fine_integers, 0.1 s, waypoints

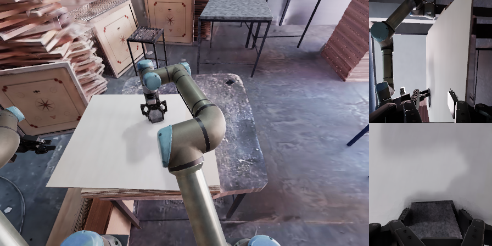R 645 142 89, -28 -8 -96, -20 98 -2, 74. L 430 627 133, 7 -99 -11, 0 11 -99, 46. Camera -60 -54 895, 64 3 -77, 3 -100 -2
64513,14172,8855,2857,-28329,730,7360,42972,62654,13281,-646,23049,-20563,4586

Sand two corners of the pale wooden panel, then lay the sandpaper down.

63199,15350,8901,3437,-28447,769,6109,42946,63127,12817,-594,22911,-20773,4603
